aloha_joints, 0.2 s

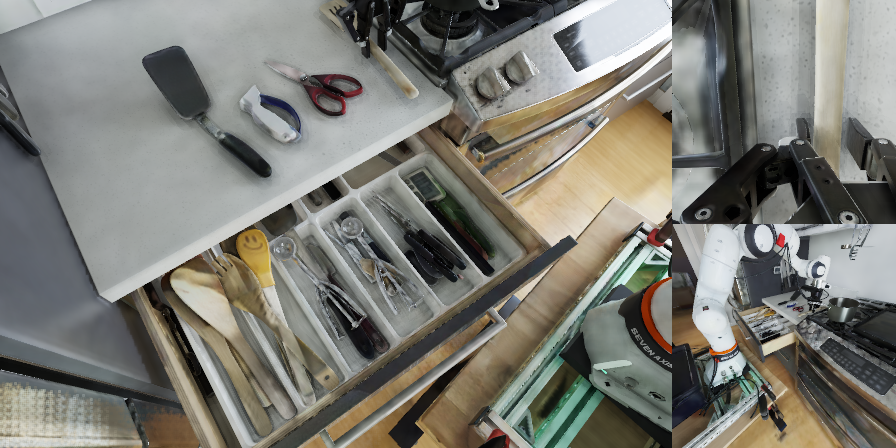R joints -10 30 5 -90 -1 112 6, 643 -58 25, -17 3 -99, 19 98 0, 34. Camera 209 442 591, 33 -31 -89, -68 -73 0
[-0.170, 0.527, 0.088, -1.579, -0.026, 1.955, 0.098, 0.38]

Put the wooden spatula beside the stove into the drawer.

[-0.170, 0.477, 0.090, -1.551, -0.021, 1.863, 0.103, 0.00]
